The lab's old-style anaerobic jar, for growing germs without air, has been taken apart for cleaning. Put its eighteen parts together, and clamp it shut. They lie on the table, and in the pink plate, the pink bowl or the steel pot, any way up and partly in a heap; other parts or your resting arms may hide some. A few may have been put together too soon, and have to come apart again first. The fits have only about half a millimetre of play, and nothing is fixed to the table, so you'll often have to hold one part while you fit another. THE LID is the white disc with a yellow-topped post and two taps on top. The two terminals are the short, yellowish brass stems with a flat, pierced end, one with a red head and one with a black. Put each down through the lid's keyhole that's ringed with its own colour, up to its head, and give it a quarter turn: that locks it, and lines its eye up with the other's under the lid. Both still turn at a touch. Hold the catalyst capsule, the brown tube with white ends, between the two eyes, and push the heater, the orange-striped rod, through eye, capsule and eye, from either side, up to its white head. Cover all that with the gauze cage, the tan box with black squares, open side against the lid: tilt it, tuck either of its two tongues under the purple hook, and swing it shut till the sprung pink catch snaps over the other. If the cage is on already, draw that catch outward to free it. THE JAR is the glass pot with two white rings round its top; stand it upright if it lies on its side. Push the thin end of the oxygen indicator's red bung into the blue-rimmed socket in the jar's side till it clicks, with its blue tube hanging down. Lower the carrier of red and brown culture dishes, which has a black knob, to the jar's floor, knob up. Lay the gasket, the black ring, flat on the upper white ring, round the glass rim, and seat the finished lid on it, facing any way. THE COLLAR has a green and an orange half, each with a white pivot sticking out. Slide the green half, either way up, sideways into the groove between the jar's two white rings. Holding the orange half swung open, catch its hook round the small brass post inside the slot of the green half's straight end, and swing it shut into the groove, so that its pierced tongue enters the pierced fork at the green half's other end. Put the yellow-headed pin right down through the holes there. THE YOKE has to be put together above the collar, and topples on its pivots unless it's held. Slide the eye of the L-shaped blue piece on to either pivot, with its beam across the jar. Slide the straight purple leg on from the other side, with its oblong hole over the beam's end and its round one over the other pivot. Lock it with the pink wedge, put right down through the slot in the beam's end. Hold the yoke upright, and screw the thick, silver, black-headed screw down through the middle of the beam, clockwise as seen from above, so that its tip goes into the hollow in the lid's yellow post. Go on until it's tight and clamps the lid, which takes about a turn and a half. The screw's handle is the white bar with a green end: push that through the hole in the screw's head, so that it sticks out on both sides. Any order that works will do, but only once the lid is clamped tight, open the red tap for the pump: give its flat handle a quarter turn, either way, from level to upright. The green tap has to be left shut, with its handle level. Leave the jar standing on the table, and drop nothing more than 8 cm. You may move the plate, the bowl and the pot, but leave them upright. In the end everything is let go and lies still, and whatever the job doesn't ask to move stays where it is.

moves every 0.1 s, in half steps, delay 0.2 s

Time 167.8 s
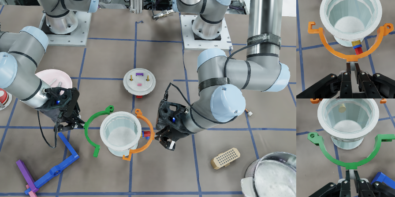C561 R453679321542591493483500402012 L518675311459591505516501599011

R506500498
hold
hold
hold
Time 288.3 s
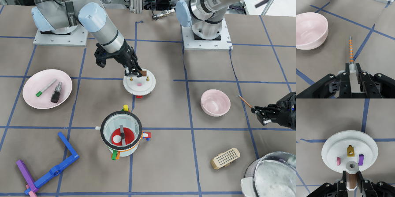C561 R502679380547588501499500600023 L618690348462572558583500556015

L373390552492454490490
L415430535496470494490
L452462521498484498490
L476482510500492498490
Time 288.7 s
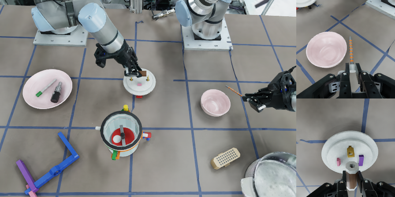C561 R501680380547588501500499600023 L603675354454576546570498572015

L488492504
L494496502
hold
hold
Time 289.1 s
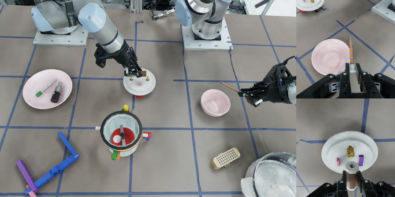C561 R501680380547588501500499600023 L598672356453577544566498575015

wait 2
L494504500498498500490
L468514505498488500490
L430528511496476498490
L388542520496460498490
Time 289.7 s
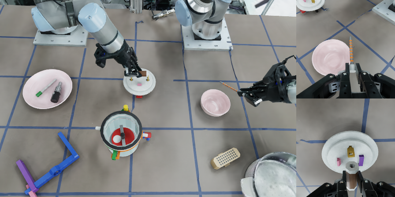C561 R501680380547588501500499600023 L598672356453577543565498576015

L346552530496446500490
L313558545496434502490
L287558561496428506490
L275552578498424512490
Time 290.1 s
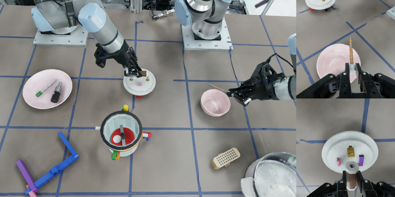C561 R501680380547588501500499600023 L586676358448578535554499584015

L273542592500426518490
L286532601502430522490
L308520603504438524490
L340512597506448522490
